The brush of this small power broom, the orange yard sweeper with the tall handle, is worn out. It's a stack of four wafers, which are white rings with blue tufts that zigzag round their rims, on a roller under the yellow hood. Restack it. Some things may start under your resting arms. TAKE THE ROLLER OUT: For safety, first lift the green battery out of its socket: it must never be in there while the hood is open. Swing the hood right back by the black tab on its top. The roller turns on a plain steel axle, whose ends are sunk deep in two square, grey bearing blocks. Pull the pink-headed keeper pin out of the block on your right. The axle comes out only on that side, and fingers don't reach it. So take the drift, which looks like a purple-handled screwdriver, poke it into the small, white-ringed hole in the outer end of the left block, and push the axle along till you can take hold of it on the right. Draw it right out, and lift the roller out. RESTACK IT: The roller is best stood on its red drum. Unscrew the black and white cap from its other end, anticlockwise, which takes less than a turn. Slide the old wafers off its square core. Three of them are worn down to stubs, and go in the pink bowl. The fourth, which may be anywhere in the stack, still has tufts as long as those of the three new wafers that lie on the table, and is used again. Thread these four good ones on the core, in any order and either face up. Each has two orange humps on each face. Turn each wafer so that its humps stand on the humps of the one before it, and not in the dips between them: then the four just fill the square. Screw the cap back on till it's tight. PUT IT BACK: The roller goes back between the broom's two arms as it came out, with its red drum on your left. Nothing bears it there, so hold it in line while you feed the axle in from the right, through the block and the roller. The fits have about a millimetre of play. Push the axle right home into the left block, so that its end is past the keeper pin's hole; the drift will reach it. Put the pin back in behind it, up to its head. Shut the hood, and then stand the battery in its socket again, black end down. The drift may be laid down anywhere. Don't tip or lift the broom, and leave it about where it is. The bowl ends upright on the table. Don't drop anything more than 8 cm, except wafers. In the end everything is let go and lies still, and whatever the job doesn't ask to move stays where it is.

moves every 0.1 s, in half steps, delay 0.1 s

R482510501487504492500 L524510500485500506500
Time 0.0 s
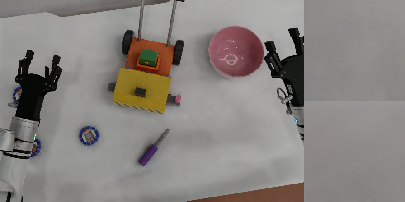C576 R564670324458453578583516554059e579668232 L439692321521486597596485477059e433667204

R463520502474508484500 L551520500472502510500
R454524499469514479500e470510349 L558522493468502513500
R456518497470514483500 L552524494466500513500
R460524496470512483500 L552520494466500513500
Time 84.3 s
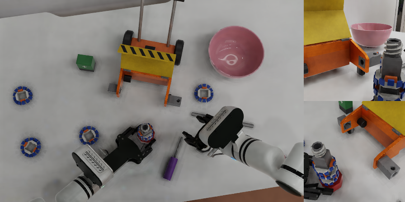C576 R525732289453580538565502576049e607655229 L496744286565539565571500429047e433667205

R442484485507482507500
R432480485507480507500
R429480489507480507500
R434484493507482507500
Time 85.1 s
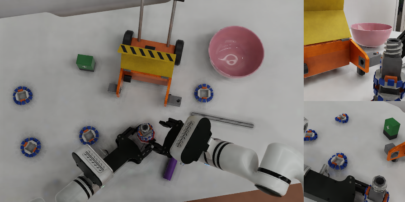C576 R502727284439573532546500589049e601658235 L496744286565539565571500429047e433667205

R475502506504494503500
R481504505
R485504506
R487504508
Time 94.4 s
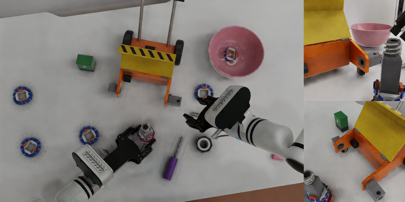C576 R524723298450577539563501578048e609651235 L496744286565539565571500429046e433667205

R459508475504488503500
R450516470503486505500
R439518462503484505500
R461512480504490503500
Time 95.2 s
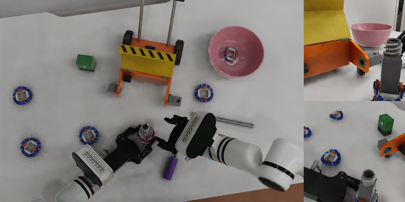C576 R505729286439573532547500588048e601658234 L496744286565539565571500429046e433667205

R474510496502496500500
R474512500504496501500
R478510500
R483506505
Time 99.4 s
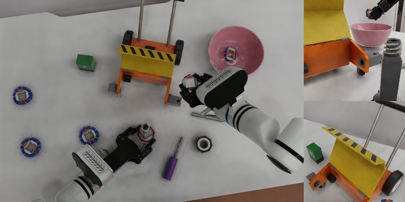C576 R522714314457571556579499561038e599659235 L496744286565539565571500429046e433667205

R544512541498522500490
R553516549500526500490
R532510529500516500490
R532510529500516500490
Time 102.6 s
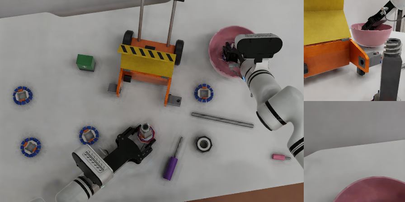C576 R557734347495570571600500507048e586663242 L496744286565539565571500429046e433667205

hold
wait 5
R500470500 L500500500500500500514
R500440500 L500500500500500500513
R502442502 L500500500500500500511
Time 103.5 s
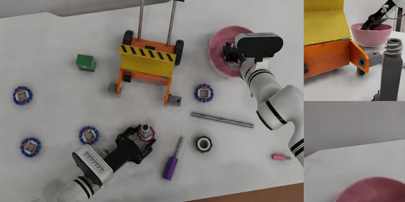C576 R557730347495570571600500507048e587662242 L496744286565539565571500429051e433667205

R512464490500494500500
R519472481498490500500
R511484457498484500500
R494494438500480500500
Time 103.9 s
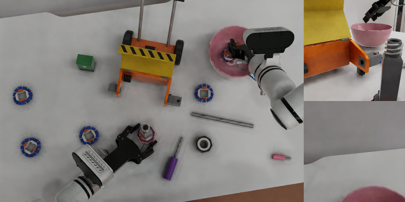C576 R558722344491571570599500513048e594660241 L496744286565539565571500429058e433667204

R493502442500482500500
R482500447500486500500 L489494490
R471498443500486500500 L479490478
R461500437500484500500 L470492471
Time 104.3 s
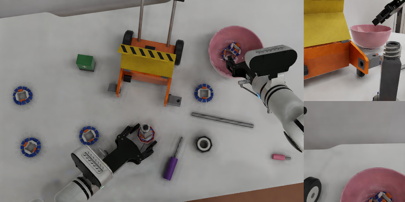C576 R554722332482571568597500525048e601659233 L495743285566538565571500429058e432667203

R478500460500490498500 L479496480
R476500462500490498500 L482492485
R464498450502488500500 L484486483e470488485
R457500440500486500500 L481486481e466484482
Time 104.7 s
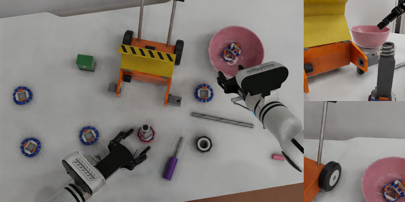C576 R548722322477571567594500533048e602659227 L491741281565539565571500429058e427665199

R473500463500492500500 L484490487
R471500465500490500500 L487484492
R461500451500486500500 L487472492
R450498443500486500500 L485468492500498502500
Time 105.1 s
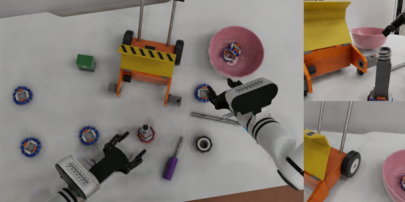C576 R541723312471571564591500541048e602660221 L489737279565539565571500429058e422663195

R467498464500492500500 L487482492
R465498468500490500500 L483488503498490500500
R456500459502486500500 L476490512496482499500
R445500451500484500500 L473486518494478499500
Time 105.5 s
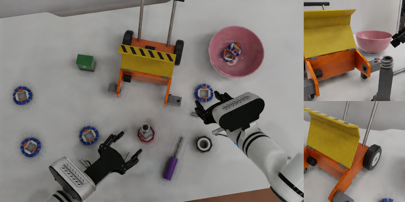C576 R532723304466571562588500548048e600661217 L486733279562540568574499433058e419660191

R465498468500490500500 L482492511496486499500
R462498472500488500500 L481496515496484497500
R451502464500484500500 L474498522496478497500
R438502458502482500500 L474496524494476497500
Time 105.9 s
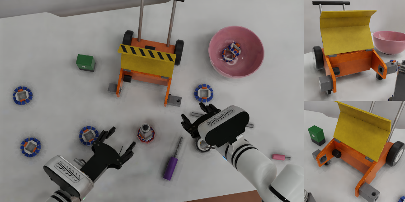C576 R523723296460571558583500557048e598662215 L481732282553541574582497443058e420660186

R459500475502488500500 L483498516496484499500
R461510476500490500500 L483498516496482499500
R452520470500486500500 L478498521496478497500
R439522464500482502500 L476496524494476497500
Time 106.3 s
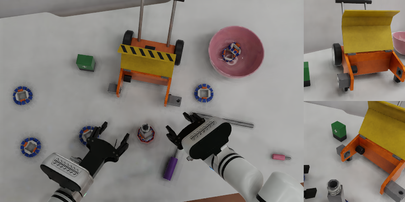C576 R514725289455571554577500564048e596664215 L476731286542543580589495455058e425662182

R463514480502488500500 L483498516496484497500
R466526486502490500500 L483496518496480497500
R460542485500488500500 L472498524494472499500
R460540483500488500500 L476496522496476497500
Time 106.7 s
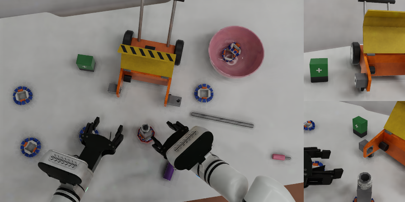C576 R505731285450571550571500571048e592665216 L472731291530546584595493470058e433664179

R466526497502492500500 L472496524494472497500
R471522505 L461498526492464497500
R471518518 L463494528493460495500
R469516527e477506543 L461496526492460497500
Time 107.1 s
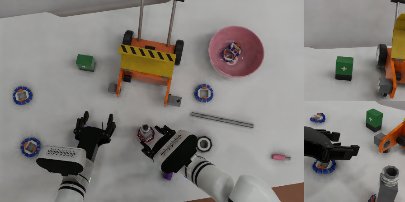C576 R498737284448571548567500574048e587667219 L465731296512549586599491492058e446666177

R481508519500500500460e490502537 L462494520492460497500
R491500507502496498460 L448490522493458507500
R500500500500498500462 L437476524496452510500e469514552
R500500498500500500463 L442470519499456508500e470514560
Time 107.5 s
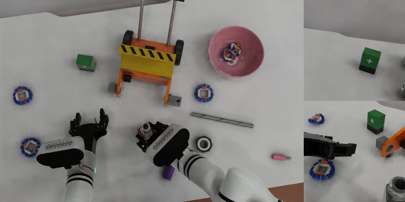C576 R495739287448571547567500574039e585668224 L458732298491557582597485520058e450667181

R502500500500500500463 L457480501495464505500
Re506496513 L461492488492464501500
L467492480492464499500e482506562
L467492477492464499500e481502568
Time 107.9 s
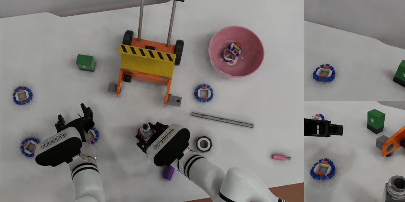C576 R495739287448571547567500574039e585668225 L448730296467560573587489548058e447669192

L464492470492464501500
L467494468494464501500
L469494465492464499500
L469492465492464499500
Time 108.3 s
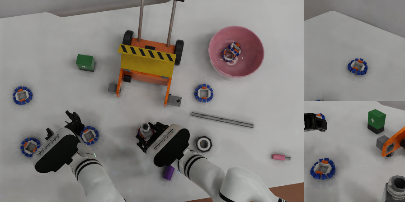C576 R495739287448571547567500574039e586667226 L440729289449564557570491571058e445669205

Re507496517 L468492462492464499500
Re507496519 L468494462492464499500
L469494465494466499500
L475494470494472499500
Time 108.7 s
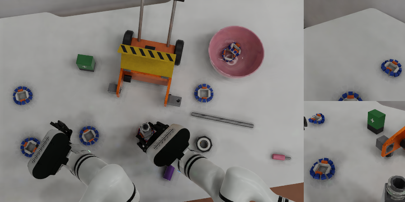C576 R495739287448571547567499575039e586667228 L433728281438568538548495588058e445667215

L480496474494478499500
L490498486496488499500
L492498489498490500500e490490525
L490498486498488500500e487488528
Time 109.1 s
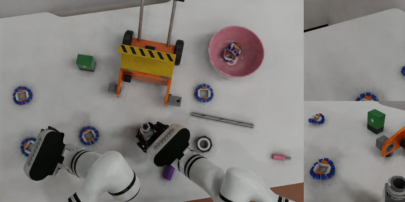C576 R495739287448571547567500574039e586667228 L430728276434570527535497594058e445666220

Re506496515 L485494490498490502500
Re505496517 L487496490498490502500
L489498490498490500500
L493500491498492500500e491490521
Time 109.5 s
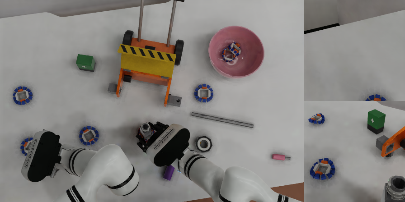C576 R495739287448571547567500574039e587666230 L427727273432570520528499596058e444664224

L492500489498490500500e488488524
L489496494498494502500
L494496499
hold
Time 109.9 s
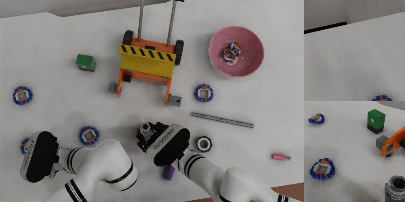C576 R495739287448571547567500574039e587666230 L426727271431571516523500597058e443663226

hold
hold
R500488500 L495528507
R500474500 L492558515
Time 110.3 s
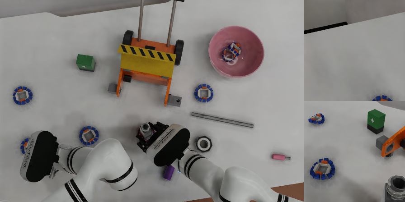C576 R495738287448571547567500574039e587666230 L426728272431571516522500597058e443663227

R498474500 L496558514
R498458498 L494544511
R500438498 L494540511e501490520
R498426502 L489532508e492488523
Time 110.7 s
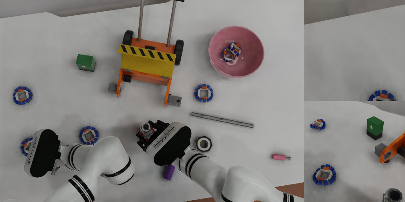C576 R495730287448571547567500574039e589665232 L424739274431571515522500598058e445663227

R500430502 L478520513
R500430500 L470516509
R500428500 L470516507
R500452502 L477512502
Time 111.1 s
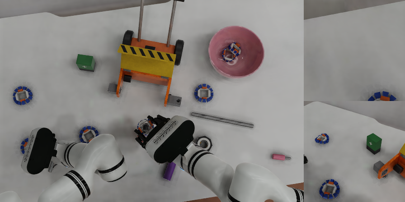C576 R495716287448571547567500574039e590663237 L420744276431571516522500597058e444661230

R503472505 L490504498500500500460e488490512
R509478508 L498502500500500500460e490490515
R522488524498504498490 L499498504500502500460
R534500538496506497490 L500500502500502500460
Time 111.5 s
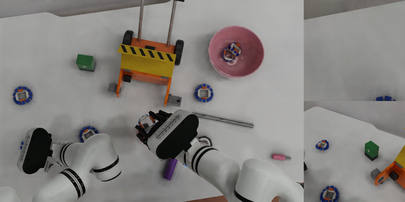C576 R496709288448571547567500574039e591662240 L418745276431571516522500598052e442660232

R547510548495508495490e526474526 L500500500500500500460
R549512550495508495490
R548512552494510497490 Le496490514
R531508535496506497490 Le495490515
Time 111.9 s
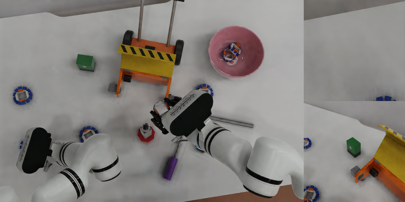C576 R506711298453574548572501570039e595657245 L418745276431571516522500598052e442660232

R531508535498506498490 L499498504
R540510543496506497490
R554514555495508495490
R533506536496506497490
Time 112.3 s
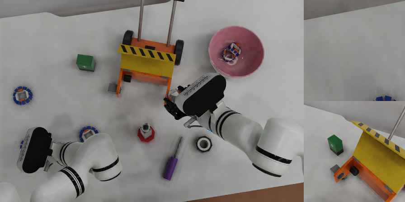C576 R514713306457577548575501566039e599653248 L418744276431571516523500597052e441659234

R531506535496506497490
R538510543496508497490 Le495488515
R552512557496510497490 Le495488517
R531508533496506499490 L497498504
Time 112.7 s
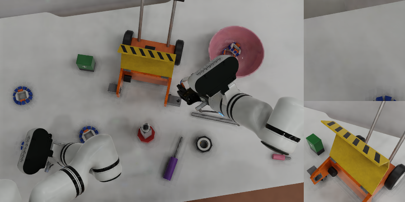C576 R522715315462579548578501562039e601649251 L418745276431571516522500597052e441658235

R533506536496506497490
R537508544496506497490
R552510557496510497490
R533506536496506499490
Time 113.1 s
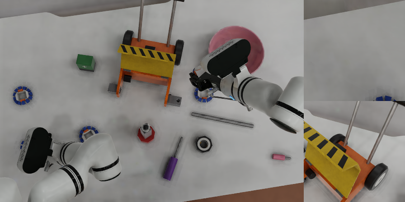C576 R530717323466581547581501559039e603645255 L418745276431571516522500597052e441657235

R531506535496506497490
R539508545496508497490 Le498490512
R550510555496510497490 Le498490514
R531506535496506499490
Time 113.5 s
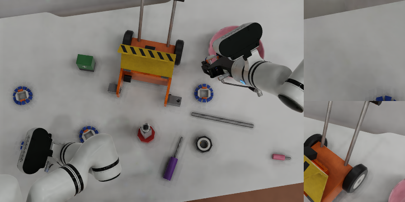C576 R538720331470584546584500555039e602641258 L418745276431571516522500597052e441657237

R528504537496506499490
R539508547496508497490
R548508552496510497490
R525504530498506500490
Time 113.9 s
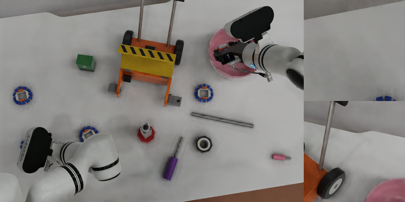C576 R547722340474586545586500551039e601639262 L418745276431571516522500597052e441656237

R515512523498506500490
R515522521
R512518514 Le500492510
R503518507500504502490 Le500492510
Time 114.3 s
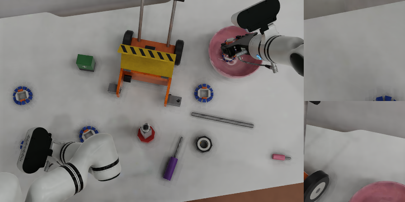C576 R551725345476587544588499548039e598638264 L418745276431571516522500597052e441656237

R495520503
R496522501
R498518502
R496514499
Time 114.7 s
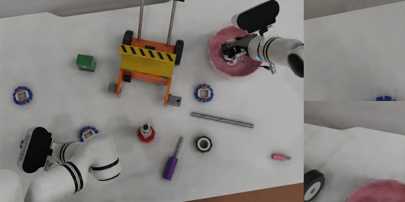C576 R552728346477586545588499547039e596640264 L418744277431571516523500597052e441655238

R496514499
R498516500
R498516500
R496510499
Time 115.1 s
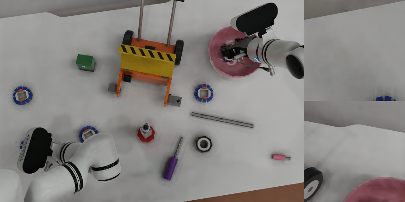C576 R552731346477586545588499547039e595641264 L418745276431571516522500597052e441655238

R494504499500500500514
R496500499500500500511
R496500499500500500508
hold
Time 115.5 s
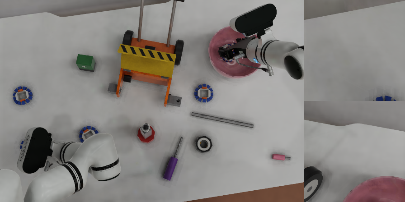C576 R552732346477586545588499547048e594642264 L418745276431571516522500597052e441655239

hold
hold
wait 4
R500470498 L504480501500504500490
R501442496 L510460504500508500490
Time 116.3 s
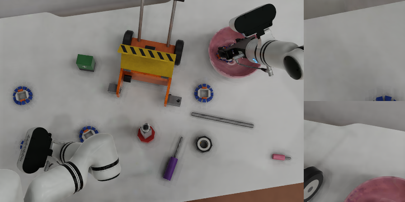C576 R551731345477587544588500547048e595642264 L418744276431571516523500597052e440655239

R512448488504498501511 L521464509500518500490
R521472471504500501511 L530472515500528500490
R531492448506502503507 L534482516500530500490
R530496440510500504500 L530486513500526500490
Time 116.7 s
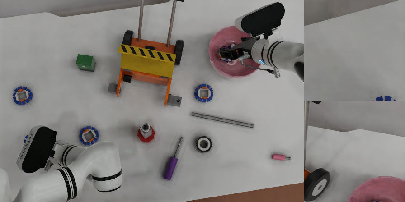C576 R552723341475585546588500547058e603639260 L423737279434571526537500593052e436653239

R533502436508500503500 L529490511500524500490
R522498437510500504500 L530488513500526500490e488508486
R519498434511500506500 L534486514500528500490e486508484
R513500447508500503500 L527492508500520498490
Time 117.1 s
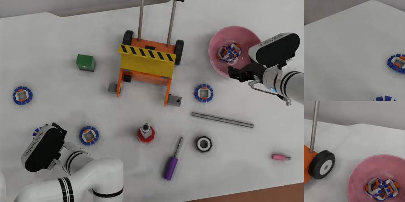C576 R556723327472581552588500547058e612642245 L430734282441570539555500584052e434653239

R498502451508502503500 L527490510500524500490
R476500446509500506500 L534486514500530500490
R479504454505500505500 L529490511500522500490e487508482
R475516464506500503500 L522490512500520500490e485512477
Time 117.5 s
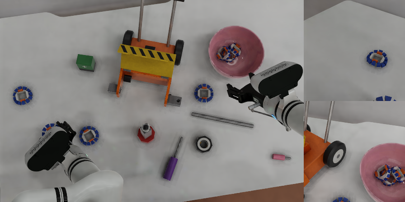C576 R555723316470577556588500547058e614647231 L436732285448570549569500572052e431652238

R466532460508500503500 L525494506498520498490
R459542451507500505500 L529490509500524498490
R478524472 L517492507500514500490e489508482
R482530475504500503500 L517492507500514500490e488512476
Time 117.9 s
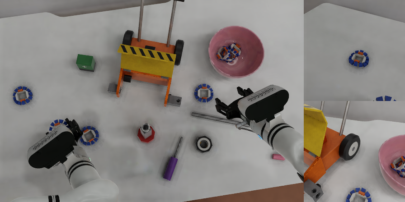C576 R548728308468574560588500548058e608655220 L441730287456571556579501561052e428653236

R472540473506500503500 L526494504500518498490
R466556458503500505500 L529490509500524498490
R479532476 L517492507500514500490
R497512491 L523488508500520500490e482508475
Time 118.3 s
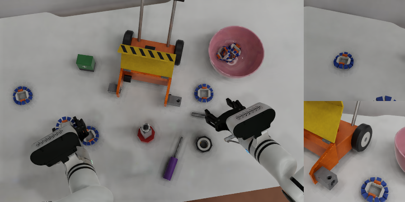C576 R542736303466571562588500548058e602659212 L445729288464571561586500551052e425653233

L539486508500532500490e473506467
L542486501501534496490
L543484499500536498490
L541482496500536500490e467492477
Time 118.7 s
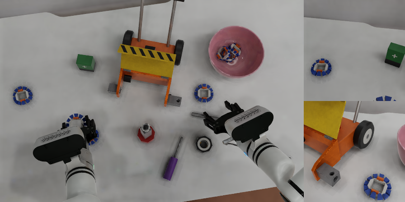C576 R542737302466571562588500548058e601660211 L453726289479571567595500530052e420653230

L545480497502536500490e467496466
L543484487500534498490
L543482485500536498490
L543480485500536500490e466486474
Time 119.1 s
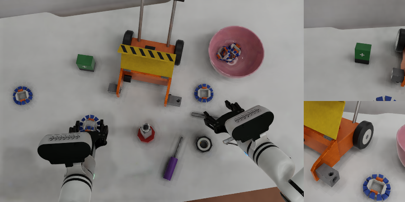C576 R542737302466571562588500548058e601660211 L463722288498571570600500503052e414650226

L545480485500536500490e469490467
L544484481499532496490
L541482482500536498490
L543480483500538500490e474476488
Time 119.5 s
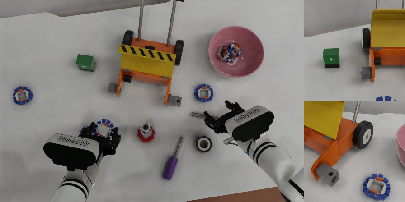C576 R542737302466571562588500548058e601660211 L472719284517571568597500476052e408645223

L543480483500536500490e477482482
L540484480498530498490
L533486483500526500490
L528486490502522500490e489488494
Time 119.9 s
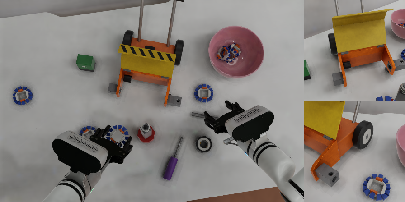C576 R542737302466571562588500548058e601660211 L481716281533571562588500453052e403640223

L517492495500514498490e493504479
L511494494498508498490
L511496492500510500490
L515492494500510500490
